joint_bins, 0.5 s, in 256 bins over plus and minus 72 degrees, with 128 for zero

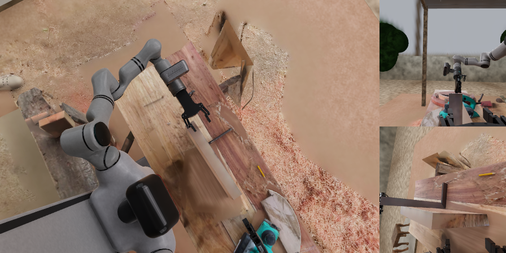R joints 19 69 -86 -52 -68 -106 157, 286 -279 222, 5 79 -61, 14 -61 -78, 64. L joints -22 -91 84 48 50 103 -80, 311 134 301, 6 -100 0, -100 -6 2, 58. Camera 216 41 1247, 6 11 -99, 87 -49 0

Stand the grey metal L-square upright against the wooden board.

done
